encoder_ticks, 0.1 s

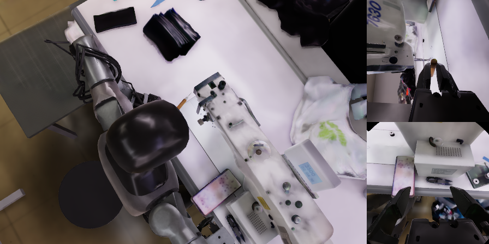R joints 62 -107 39 -29 49 -63 -33, 76 -264 93, 67 6 -74, 8 -100 0, 81. L joints -32 92 -104 -35 33 17 45, 143 117 63, 64 -66 -39, -42 13 -90, 11. Camera 55 -92 1051, 10 16 -98, 85 -53 0
2754,832,2494,1713,2600,1328,1677,81,1678,3092,868,1645,2427,2236,2557,11

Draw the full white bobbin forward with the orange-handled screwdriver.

2754,832,2494,1713,2600,1328,1677,82,1693,3053,872,1605,2393,2286,2556,0
